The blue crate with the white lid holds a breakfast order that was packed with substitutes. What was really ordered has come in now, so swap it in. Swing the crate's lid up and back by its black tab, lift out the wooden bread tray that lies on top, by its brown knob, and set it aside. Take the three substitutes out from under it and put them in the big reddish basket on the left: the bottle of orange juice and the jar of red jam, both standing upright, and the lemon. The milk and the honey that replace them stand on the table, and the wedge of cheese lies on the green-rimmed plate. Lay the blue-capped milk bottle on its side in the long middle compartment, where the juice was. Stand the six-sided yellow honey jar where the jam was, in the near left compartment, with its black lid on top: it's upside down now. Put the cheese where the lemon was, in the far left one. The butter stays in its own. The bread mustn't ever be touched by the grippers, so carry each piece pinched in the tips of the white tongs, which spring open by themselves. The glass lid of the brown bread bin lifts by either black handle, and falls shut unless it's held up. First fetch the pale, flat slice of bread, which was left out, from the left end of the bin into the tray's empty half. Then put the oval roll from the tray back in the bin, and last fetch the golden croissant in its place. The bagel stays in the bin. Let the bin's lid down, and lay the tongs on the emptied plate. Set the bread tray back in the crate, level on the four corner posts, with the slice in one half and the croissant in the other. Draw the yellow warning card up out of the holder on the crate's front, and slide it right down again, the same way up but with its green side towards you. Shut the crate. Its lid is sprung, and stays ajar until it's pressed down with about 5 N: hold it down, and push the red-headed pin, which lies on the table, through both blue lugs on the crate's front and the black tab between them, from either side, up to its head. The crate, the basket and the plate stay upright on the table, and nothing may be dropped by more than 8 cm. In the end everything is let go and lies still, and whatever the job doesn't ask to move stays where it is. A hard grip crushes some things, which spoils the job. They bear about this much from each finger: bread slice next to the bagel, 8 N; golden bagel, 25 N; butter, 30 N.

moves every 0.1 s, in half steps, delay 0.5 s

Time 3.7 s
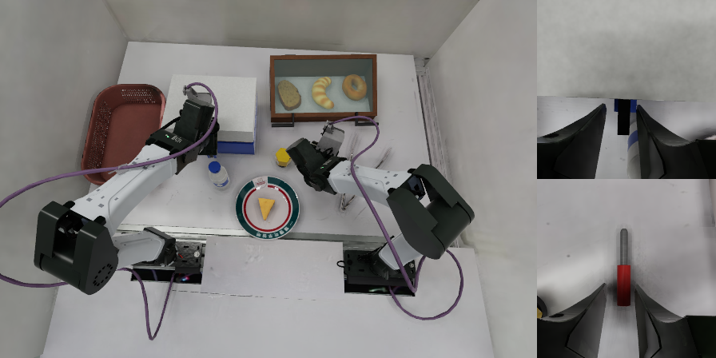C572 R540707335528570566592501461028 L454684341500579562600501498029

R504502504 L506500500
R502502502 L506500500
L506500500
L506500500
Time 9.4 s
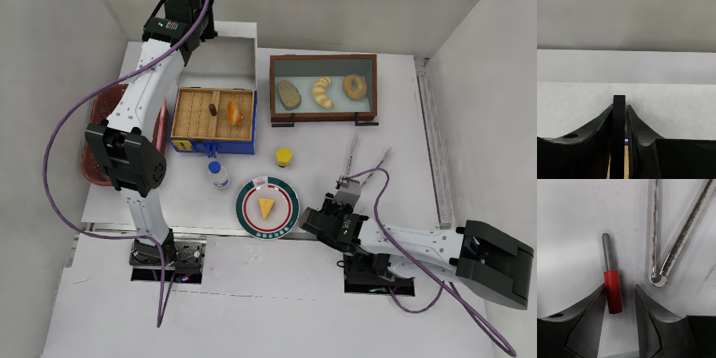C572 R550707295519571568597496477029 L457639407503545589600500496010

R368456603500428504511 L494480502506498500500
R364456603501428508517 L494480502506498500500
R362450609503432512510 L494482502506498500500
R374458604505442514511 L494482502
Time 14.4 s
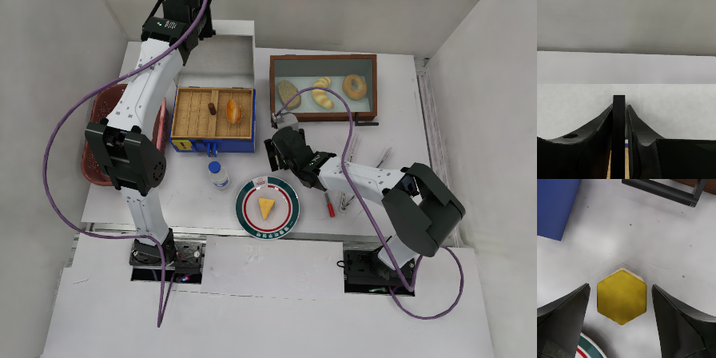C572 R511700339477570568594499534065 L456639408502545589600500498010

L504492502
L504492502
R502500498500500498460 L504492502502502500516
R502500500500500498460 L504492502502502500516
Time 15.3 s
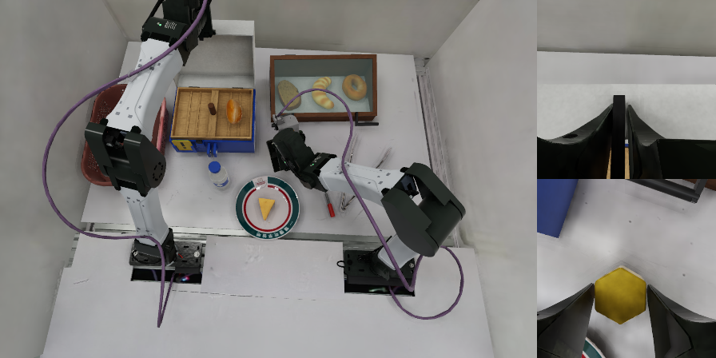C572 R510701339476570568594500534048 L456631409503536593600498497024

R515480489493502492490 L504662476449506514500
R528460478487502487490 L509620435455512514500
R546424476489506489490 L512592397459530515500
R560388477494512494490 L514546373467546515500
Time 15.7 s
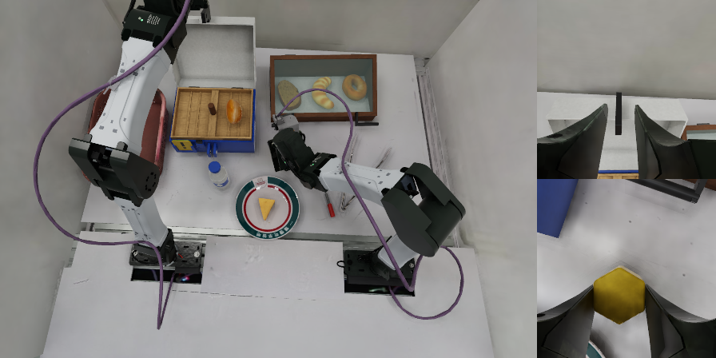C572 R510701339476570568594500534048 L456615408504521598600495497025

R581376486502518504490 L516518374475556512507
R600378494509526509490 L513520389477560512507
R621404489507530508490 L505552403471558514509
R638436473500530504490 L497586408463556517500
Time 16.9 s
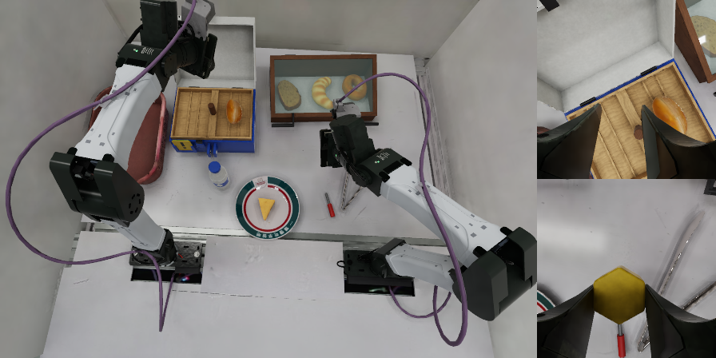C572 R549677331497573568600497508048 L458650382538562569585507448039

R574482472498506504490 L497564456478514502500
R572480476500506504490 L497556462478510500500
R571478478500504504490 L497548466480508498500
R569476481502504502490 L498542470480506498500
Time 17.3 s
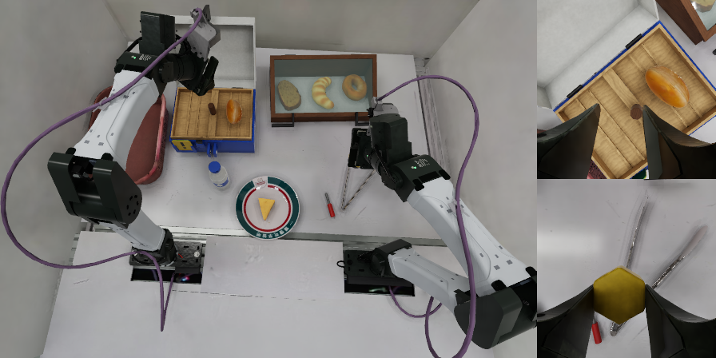C572 R567672328505574567600498495048 L457659375545568557574508433041

R567472483502506502490 L498540470480504498500
R565466487506506502490 L498534474482504497500
R556460494508506501490 L498534474482504497500
R548454502512504501490 L498534474482502497500
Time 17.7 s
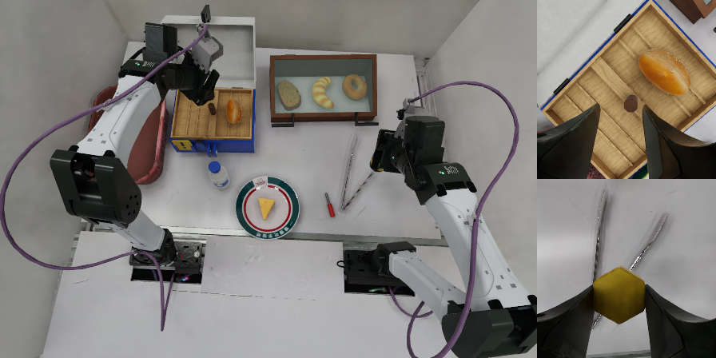C572 R581671324512575565599498485048 L457664372547571553570507429041

R533450509514500501490 L498534474482502495500
R523454512514500501490 L498534474482502495500
R515460513512498501490 L498530476482502497500
R509464513512498501490 L498524480484502497500
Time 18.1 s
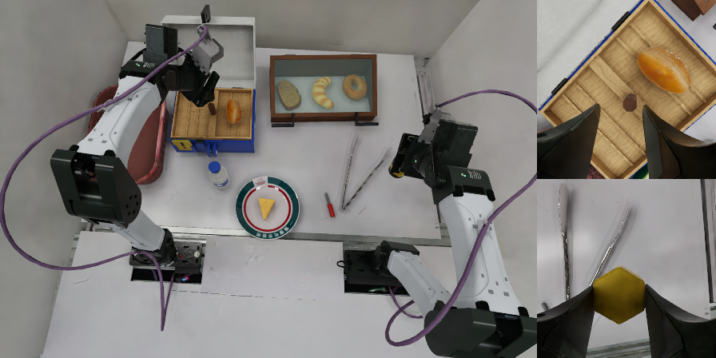C572 R595671320519578560597497475048 L457665372547571552569507428041

R505466514512498501490 L501516482488502499500
R499466516512496499490 L501504490
R497466516512496499490 L500496496
R495466516512494499490 L500494500
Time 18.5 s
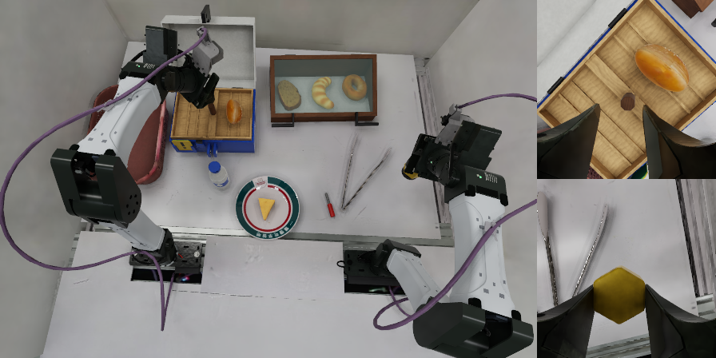C572 R601669319521577560595497470048 L456668370548573549569503428041

R497466516512496499490 L498492504
R497466516512496499490 L498492504
R497470514510496499490 L500492504
R497478510508496499490 L500492504
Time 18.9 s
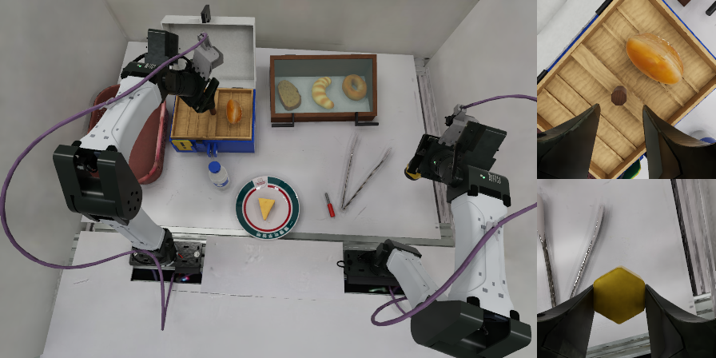C572 R602669319522577560595497469048 L457670368549575545568499427041

R496488506 L500492504
R498494502 L500492504
R500496502 L500492504
L500492504
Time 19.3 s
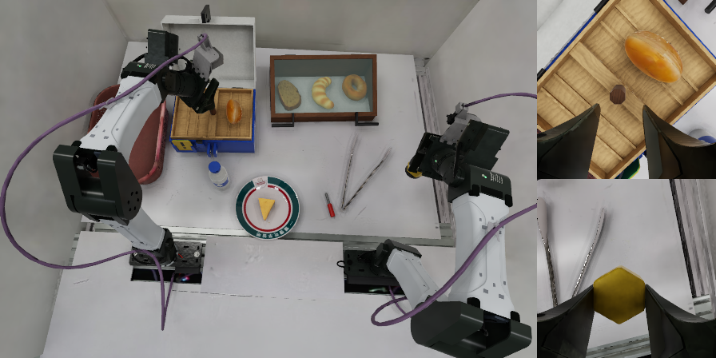C572 R602666320521575563596498470048 L456670368549575544568499427041

L500492504
L500494504
R519512485504518500490 L500492504
R536526469508534497490 L500494504
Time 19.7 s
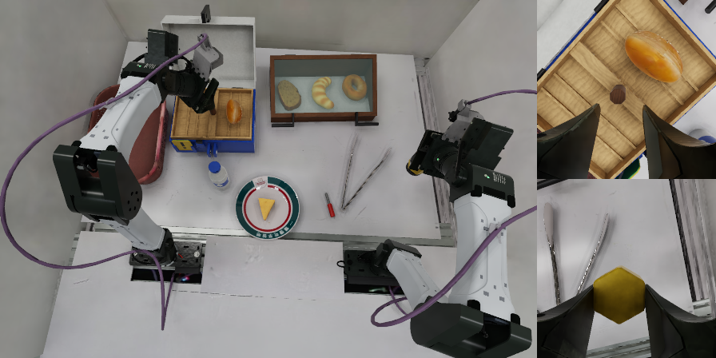C572 R601665321520574564596498471048 L456670368549575544568499427041

R552550444510548497490 L500494504
R558578423506556498490 L500494504
R562592417502560498490 L500494504
R562590419504558498490 L500496502
R561590429506552498490
R559592435508548495490
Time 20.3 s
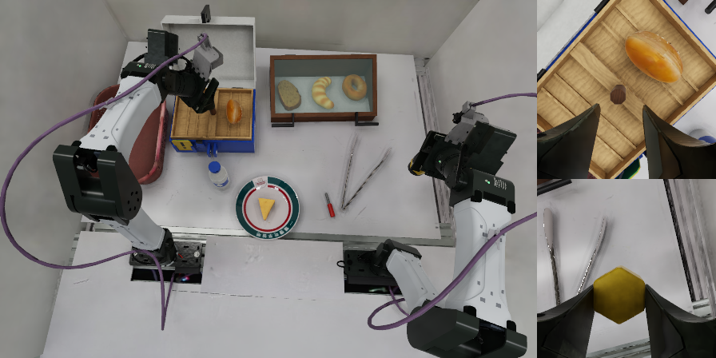C572 R605667316528570565592499461048 L456670368549575544568499427041

R546594452506536496490
R533594465504524496490
R522584478500516498490
R517576485500510500490
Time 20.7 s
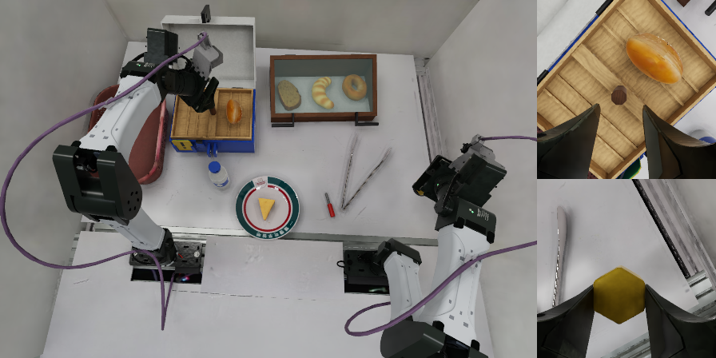C572 R612677305543569558581499441048 L456669369549575545568499427041

R511562489498506500490
R507556487
R501548488494502502490
R497544486494502504490
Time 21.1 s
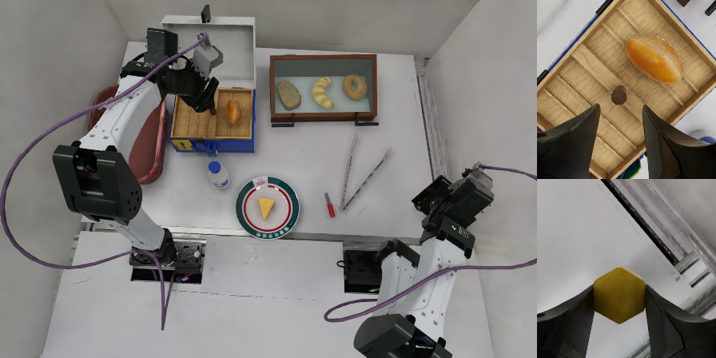C572 R617691297552567552571500430048 L456669369549575545568499427041

R497538486494502504490
R495534486494502504490
R493532488494502504490
R493528490494502502490
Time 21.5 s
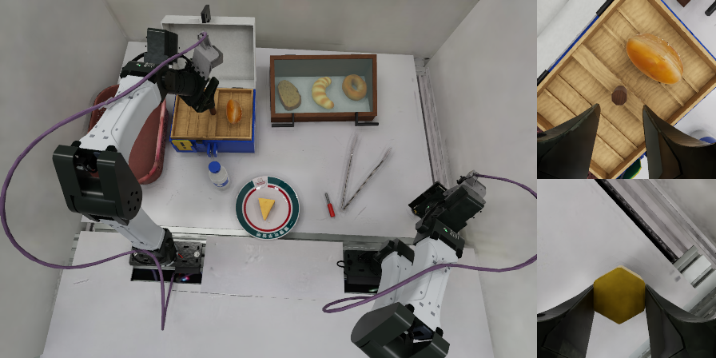C572 R618696296554567551569499428048 L456669369549575545568499427041

R493530488494502502490
R495530488494502504490
R495526490496502504490
R498516494
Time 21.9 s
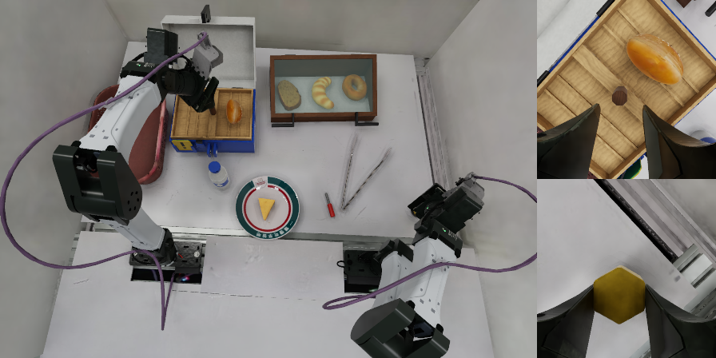C572 R618697296554568551569499428048 L456669369549575545568499427041

R500504498
hold
hold
R498504496
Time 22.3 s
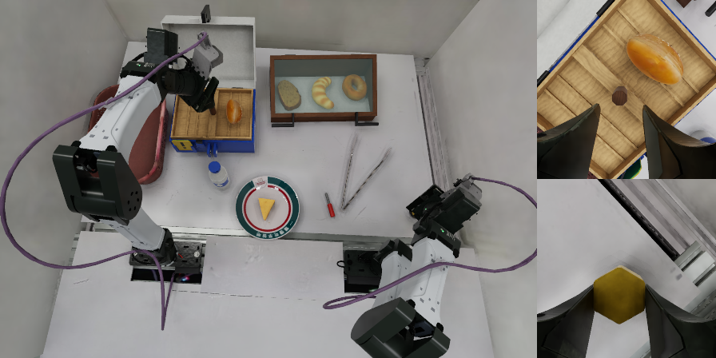C572 R618700295552570549569499428048 L456669369549575545568499427041

R498504496
R498502498
hold
hold
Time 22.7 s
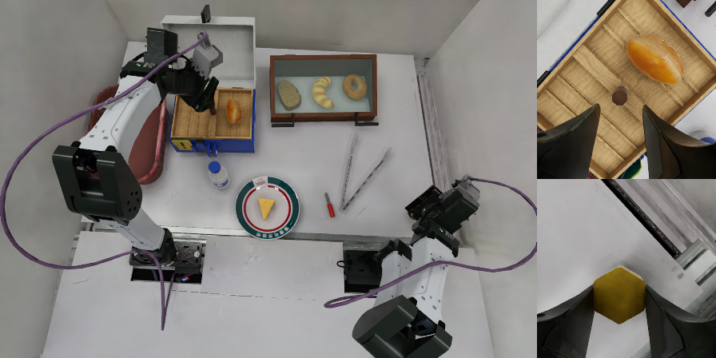C572 R618700295553569550569499428048 L456669369549574545568500427041

hold
hold
R498502498498500500516
R498502498498500500516
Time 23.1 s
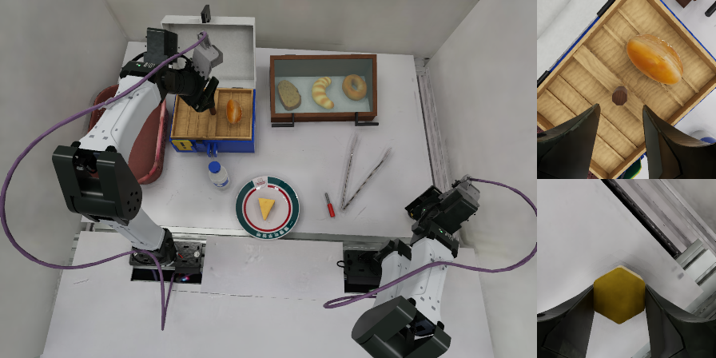C572 R618700295553569550569499428048 L456669369549574545568500427041

R498502498498500500516
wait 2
R500502496
hold
R486490477491504509500
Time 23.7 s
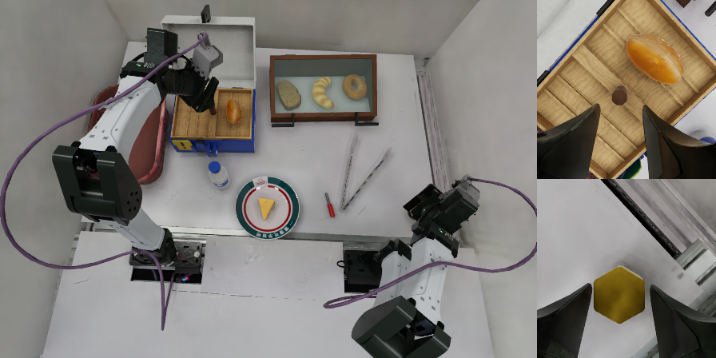C572 R618700295553569550569499428063 L456669369549575545568499427041

R471478458481506515500
R471440464487514511500
R481402481496518500500
R462402521508514493510
R439418547513508489510
R409448567515496493514
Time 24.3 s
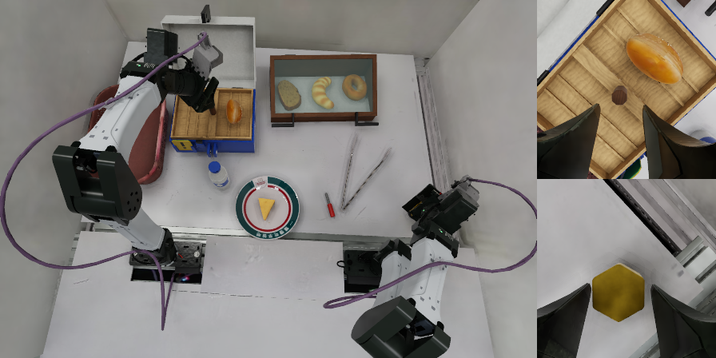C572 R615700292550574545568498427063 L456669369549575545568500427041

R401458574518492495508
R407468571518494497510
R409476571516492499505
R415484567516492501505
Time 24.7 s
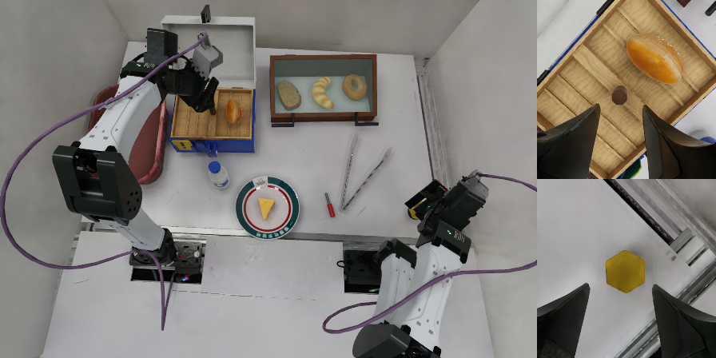C572 R607687298551569551571500430073 L456669369549575545568500427041

R415486571518492501500
R423488566518492501500
R427490564518492501500
R442490553516494501500
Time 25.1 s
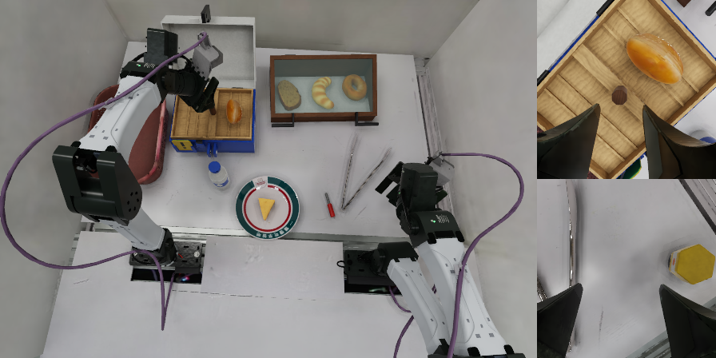C572 R588687307542569559581500442084 L456669369549575545568500427041

R451488546514496501500
R463482539514498501500
R471480534512498501500
R478480528512498501500
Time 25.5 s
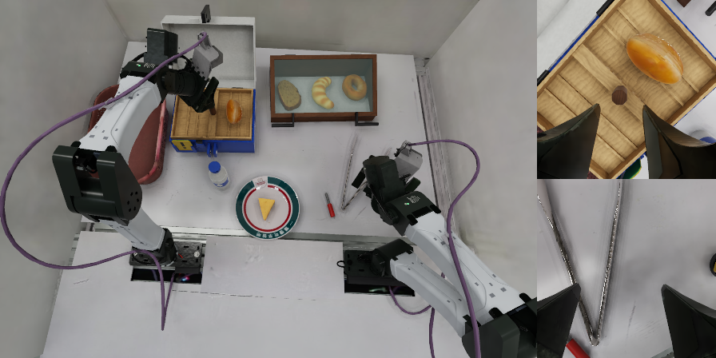C572 R577691312538570561586498449085 L456669369549575545568500427041

R484480525510500499500
R488478523510500499500
R492478521508502499500
R494474521510502499500
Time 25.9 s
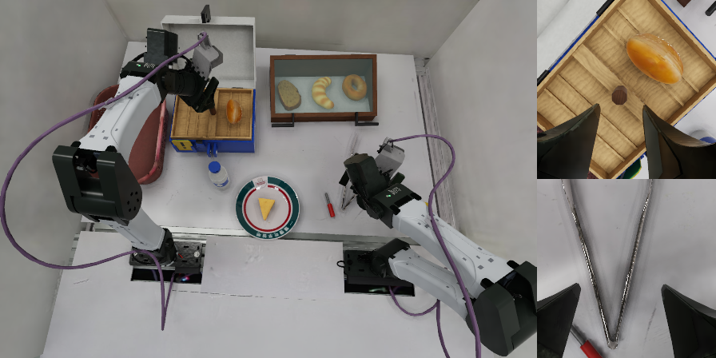C572 R571693315536569563588498452085 L456669369549575545568500427041

R494474521510502499500
R495476518510502499500
R495480516508502499500
R499488510
